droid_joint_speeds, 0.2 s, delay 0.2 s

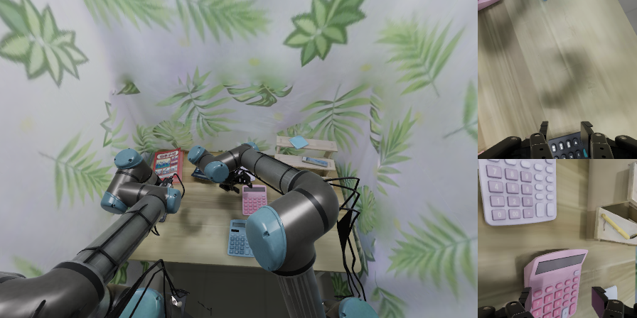R joints 124 -53 82 -93 -122 221, 500 20 83, 0 -64 -77, 1 -77 64, 71. L joints 83 -98 132 -127 -101 -75, 391 342 125, 4 -19 -98, -92 37 -11, 41. Camera -65 48 986, 63 0 -77, 3 -100 2

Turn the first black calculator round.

[0.00, 0.00, 0.00, 0.00, 0.00, 0.00, 0.20, 0.00, 0.00, 0.00, 0.00, 0.00, 0.00, 0.54]
